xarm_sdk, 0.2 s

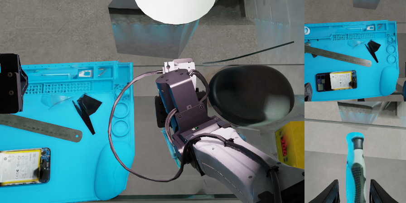R 360 -56 20, 63 6 -77, 11 -99 1, 35. L 277 221 302, 45 -1 -89, 0 -100 2, 98. Camera 101 -1 700, 34 0 -94, -1 -100 0
right.set_servo_cartesian([360.4, -56.3, 19.9, 179.4, -39.5, 6.5])
right.set_gripper_position(299)
left.set_servo_cartesian([277.0, 220.8, 301.9, 178.8, -26.9, 0.8])
left.set_gripper_position(850)

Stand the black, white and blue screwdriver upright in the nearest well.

right.set_servo_cartesian([361.1, -56.5, 16.9, 179.5, -39.2, 7.3])
right.set_gripper_position(297)
